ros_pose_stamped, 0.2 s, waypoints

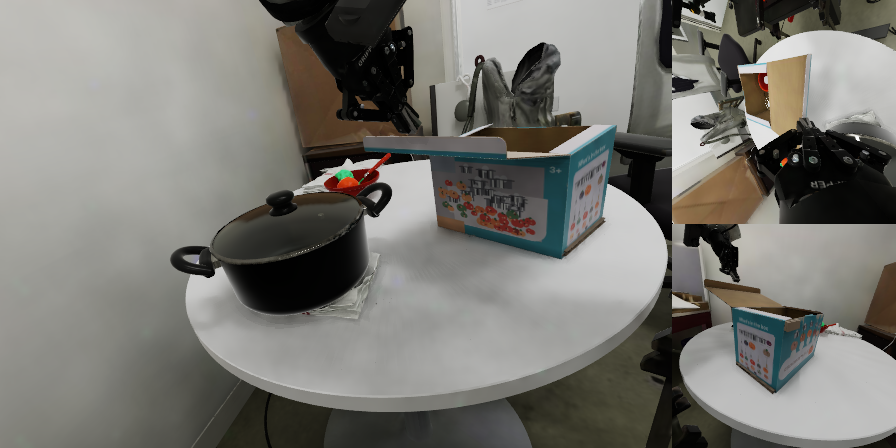R 472 159 248, 1 -58 -82, 4 82 -58, 0. Camera 193 471 313, 77 -49 -40, -60 -77 -21
pose: {position: {x: 0.4717, y: 0.1587, z: 0.2482}, orientation: {x: 0.016, y: 0.953, z: -0.303, w: 0.012}}
gripper: {position: 0.0005}

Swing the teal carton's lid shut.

pose: {position: {x: 0.4769, y: 0.1766, z: 0.1964}, orientation: {x: 0.010, y: 0.953, z: -0.302, w: -0.004}}
gripper: {position: 0.0000}
